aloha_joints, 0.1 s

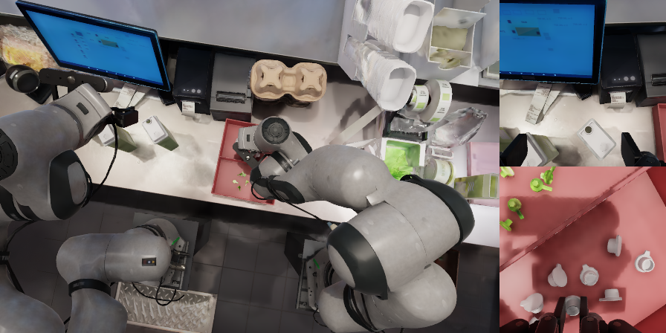R joints 23 21 13 -143 -14 168 -95, 378 3 22, 5 8 -100, 60 80 9, 17. L joints 8 -63 3 -162 -1 126 11, 348 366 395, 46 2 -89, 0 -100 -3, 89. Camera 183 15 1104, 11 2 -99, 16 -99 0
[0.145, -1.098, 0.055, -2.829, -0.015, 2.206, 0.192, 1.00, 0.402, 0.363, 0.225, -2.492, -0.252, 2.928, -1.653, 0.19]

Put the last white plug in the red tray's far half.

[0.145, -1.098, 0.055, -2.829, -0.015, 2.206, 0.192, 1.00, 0.400, 0.354, 0.227, -2.498, -0.250, 2.924, -1.651, 0.00]
